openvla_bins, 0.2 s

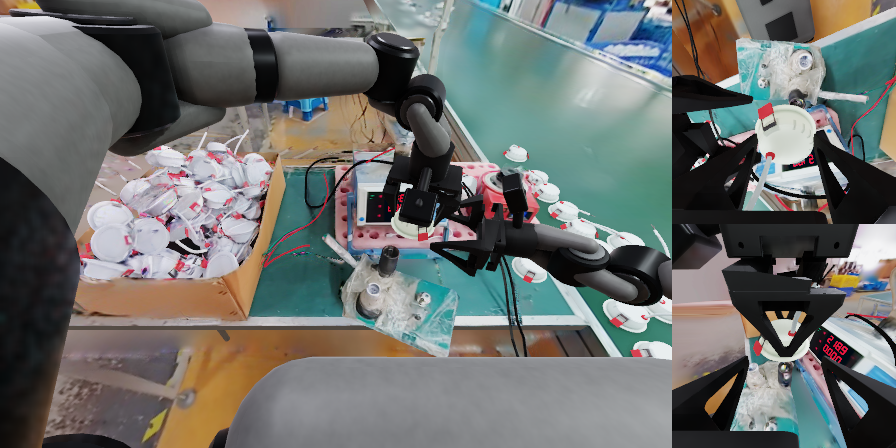R 182 8 476, -93 -14 35, 35 -67 66, 88. L 138 -16 477, 1 71 71, -94 -24 25, 68. Base. Camera 556, 0 -70 -72

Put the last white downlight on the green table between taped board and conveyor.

116 126 129 128 127 128 254 128 128 128 128 128 128 127 128 128 128
